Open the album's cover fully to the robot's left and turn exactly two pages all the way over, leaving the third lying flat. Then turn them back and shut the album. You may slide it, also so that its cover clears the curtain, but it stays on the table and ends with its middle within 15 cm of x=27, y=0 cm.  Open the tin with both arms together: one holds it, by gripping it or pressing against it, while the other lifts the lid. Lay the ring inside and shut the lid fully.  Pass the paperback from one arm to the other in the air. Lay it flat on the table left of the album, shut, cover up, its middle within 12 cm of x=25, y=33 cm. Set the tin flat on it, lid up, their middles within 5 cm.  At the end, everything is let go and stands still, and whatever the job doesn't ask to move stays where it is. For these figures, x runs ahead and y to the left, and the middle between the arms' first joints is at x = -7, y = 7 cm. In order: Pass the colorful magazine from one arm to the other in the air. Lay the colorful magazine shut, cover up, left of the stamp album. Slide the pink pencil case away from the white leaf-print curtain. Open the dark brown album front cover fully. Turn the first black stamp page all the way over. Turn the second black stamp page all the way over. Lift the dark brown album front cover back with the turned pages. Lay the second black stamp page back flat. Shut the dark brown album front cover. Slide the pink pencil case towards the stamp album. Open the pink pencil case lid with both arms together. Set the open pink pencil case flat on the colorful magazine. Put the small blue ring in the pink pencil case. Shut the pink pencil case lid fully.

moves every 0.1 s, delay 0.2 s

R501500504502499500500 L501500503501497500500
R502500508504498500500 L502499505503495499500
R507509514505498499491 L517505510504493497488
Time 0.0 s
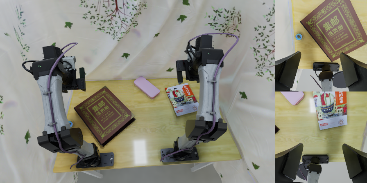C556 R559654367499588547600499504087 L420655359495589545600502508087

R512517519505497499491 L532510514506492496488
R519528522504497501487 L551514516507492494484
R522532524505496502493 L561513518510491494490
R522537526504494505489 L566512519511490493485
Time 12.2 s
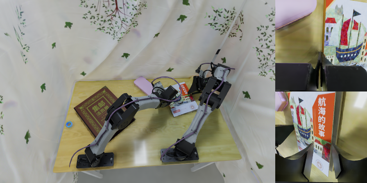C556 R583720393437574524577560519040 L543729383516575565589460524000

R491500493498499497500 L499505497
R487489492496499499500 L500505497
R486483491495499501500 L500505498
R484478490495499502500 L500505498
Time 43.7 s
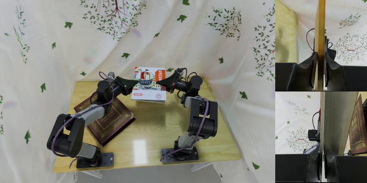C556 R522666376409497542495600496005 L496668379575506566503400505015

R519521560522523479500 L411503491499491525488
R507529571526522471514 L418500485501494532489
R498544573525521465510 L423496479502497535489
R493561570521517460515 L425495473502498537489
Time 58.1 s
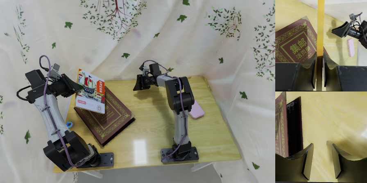C556 R487716401421555528561564547039 L423660368535553577579439506011

R444496482478495526500
R455499484483494521500
R473495492491495515500
R486492499498496511500
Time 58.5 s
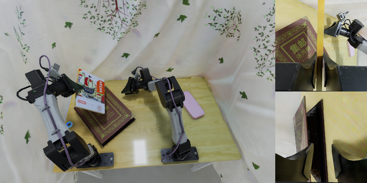C556 R468718395410540515542587525039 L423660368535553577579439506011

R493491503502497508500
R495492505504497507500
R496495504504497506500
R496495504504497506500
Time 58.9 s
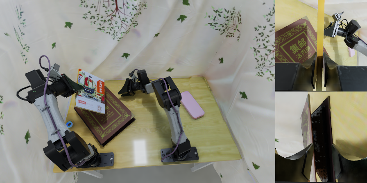C556 R463718393407535512536591518039 L423660368535553577579439506011

R497496504504498505500
R497497505504498504500
R498495505504499502500
R498495504504500501500
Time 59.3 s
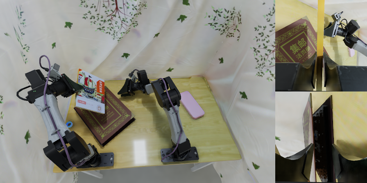C556 R463718392406532510533593519039 L423660368535553577579439506011

R499497503
R500498502
hold
hold
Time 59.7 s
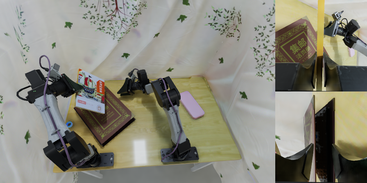C556 R462717393405529510531593521039 L423660368535553577579439506011

R499499501
R498498502
R493497498501502500500
R488497495
R482498487
R477499481
R476501476
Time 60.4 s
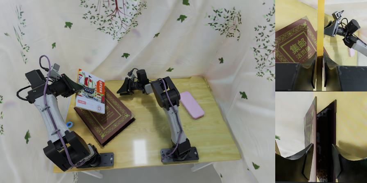C556 R460716393405529510530592523039 L423660368535553577579439506011

R477500476498503499500
R483498481499503499500
R487495486499503499500
R493488491499504499491
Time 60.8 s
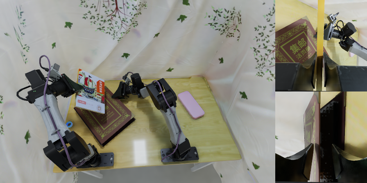C556 R452718385405530508531592523039 L423660368535553577579439506011

R496483493498504499491
R496472493498504499486
R495466492498504499490
R493460490498503499485
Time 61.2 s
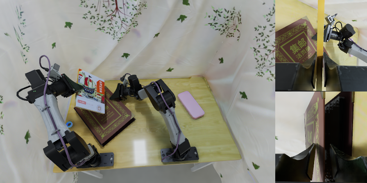C556 R449717383405530508531593522029 L423660368535553577579439506011

R491456488498503500490
R490457486499502501481
R489458485500501501486
R490469488501500501491
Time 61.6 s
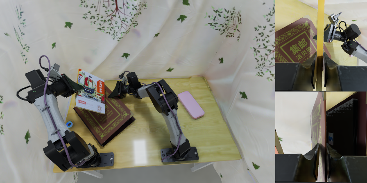C556 R448710382405530510532592521013 L423660368535553577579439506011

R492483492502500499495
R499494496
R502495497502502498500
R513496498502504498500
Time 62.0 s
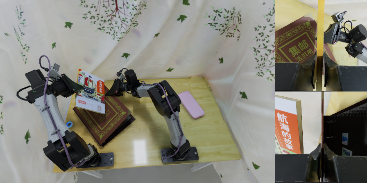C556 R445700380404527509528594521004 L423660368535553577579439506011

R523496500502507498496
R537497501502509498496
R546498502502511498496
R552498506502512498496
R553497508502512499496
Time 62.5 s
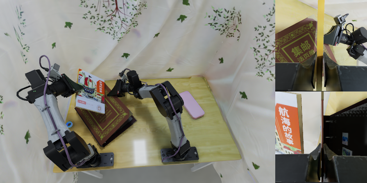C556 R450699379405528513530593519004 L423660368535553577579439506011

R553496509502512499496
R553495508503513499496
R553493508503513499496
R553493507504513499496
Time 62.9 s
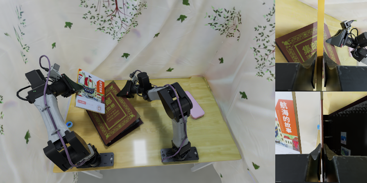C556 R464701380407529522533593514004 L423660368535553577579439506011

R552493508503513499496
R553494507503513499496
R552494506503512499496
R553494505503512499496
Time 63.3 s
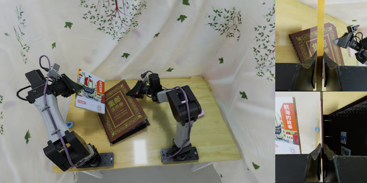C556 R479700381410530533535593511004 L423660368535553577579439506011

R552495504503512499496
R552496502502512499496
R551496501502512499496
R551497501501512499496
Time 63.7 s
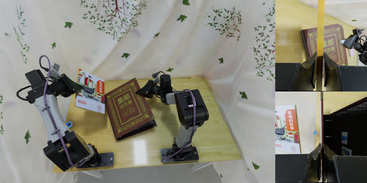C556 R494699383415529543536593508004 L423660368535553577579439506011

R550498500501512498496
R550499500501513498496
R551499499500513498496
R552499499500513498496
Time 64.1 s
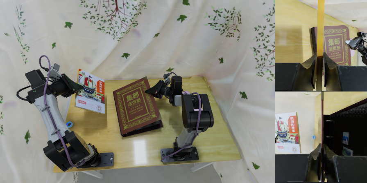C556 R509699384420529553536593505004 L423660368535553577579439506011

R551499500500513498496
R549499500500514498496
R541498499500512498496
R535498498500511499496
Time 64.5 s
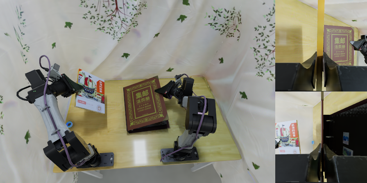C556 R525698385427529562537593500004 L423660368535553577579439506011

R522498498500508499496
R513498497500506499496
R507498496500504499496
R506498496500504499496
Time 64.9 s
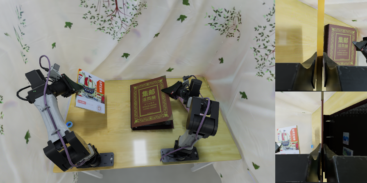C556 R534698386432529568537593498004 L423660368535553577579439506011

R506498496500504499496
R506498496500504499496
R505498497500503499496
R503499499
hold
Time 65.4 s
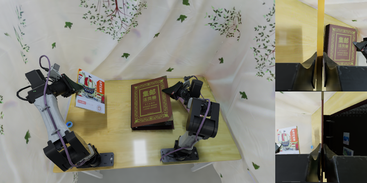C556 R535698385434529569538593497004 L423660368535553577579439506011

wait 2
L499501502502501501490
L498501504503501502490
L497511505504501503490
L497520506505502504490
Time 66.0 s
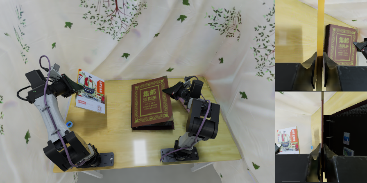C556 R535698385435529570538592497004 L423661368535553577579439506011

L498534505505502504490
L498541506505503504490
L499546506506503505490
L498548507506504505490
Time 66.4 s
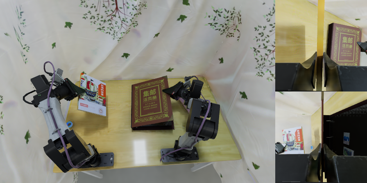C556 R535698385435529570538592497004 L423671368536553577578438507011

L499546507506504505490
L500543507506504504490
L500536507505504503490
L499533506503503502490
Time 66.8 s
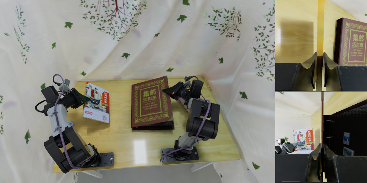C556 R535698385435529570538592497004 L424689367537554576579438506011

L499524506502503501490
L500517505501503501490
L500511504
L499511502
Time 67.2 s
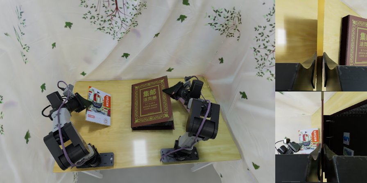C556 R535698385435529570538592497004 L425699367538553576578438504011

L498511502
L498511502
L498511501
L498511501
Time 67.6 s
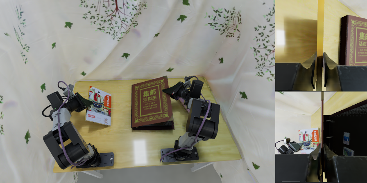C556 R535698385435529570538592497004 L425699367539552576578437502011

L498510501
L498509500
L498508499499500503490
L498508498499500503490
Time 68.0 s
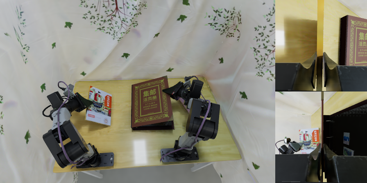C556 R535698385435529570538592497004 L425699368540551576577436502011

L498507498498500503490
L498507498498500503490
L498506498498500503490
L498506498498500502490
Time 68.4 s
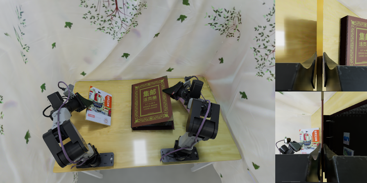C556 R535698385435529570538592497004 L425700368540550577577437501011

L499506497
L499505497
L499505497
L499505497
L499505497
L499505497
L499505497
L499505497
L500505497
L499504497
L500504497
L499505498499500502508
L497505498500501503500
L491510498500501503500
L487513499500500500508
L481520499
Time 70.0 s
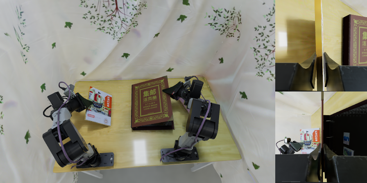C556 R535698385435529570538592497004 L424701368540551576580440499014

L477525499499498499508
L477530500499498500508
L476533500498498502508
L479536500498498503508
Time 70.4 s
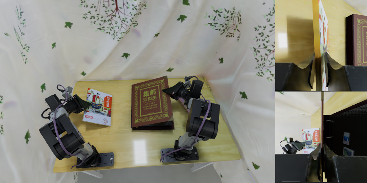C556 R535698385435529570538592497004 L419706369541549577578438497019

L482539499497498503508
L487536497496498503508
L491534495495498503508
L493524496496498504508
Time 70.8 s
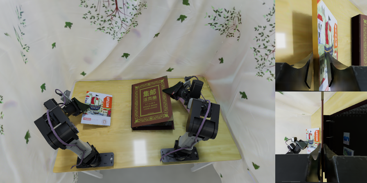C556 R535698385435529570538592497004 L415715369542548577576435498027

L493515498497498504508
L492508500498497505500
L492505500498497503508
L493503501499497502500
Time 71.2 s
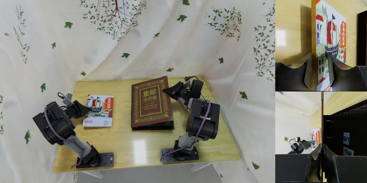C556 R535698385435529570538592497004 L415721367543550575577436499032

L493501502499497502500
L494500502499497501508
L494498503499497500500
L495497503
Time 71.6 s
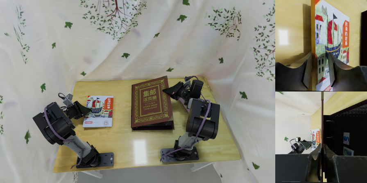C556 R535698385435529570538592497004 L414723367541552575578438500034

L496495504
L497495504
L498494504
L498494504
